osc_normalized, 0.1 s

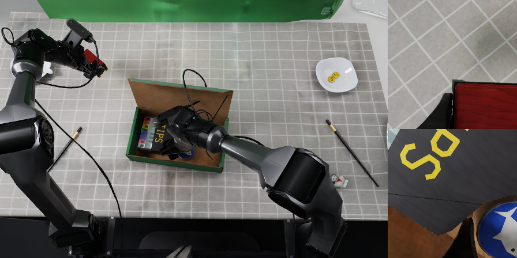R 236 45 48, 6 5 -100, 47 -88 -1, 61. L 484 333 101, 36 -26 -89, -65 -76 -4, 76. Camera 2 2 856, 34 2 -94, 2 -100 -2

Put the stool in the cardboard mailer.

[-0.001, -0.009, 0.044, 0.000, 0.000, 0.012, -0.21, -0.070, -0.026, 0.024, 0.008, 0.003, -0.041, -0.28]
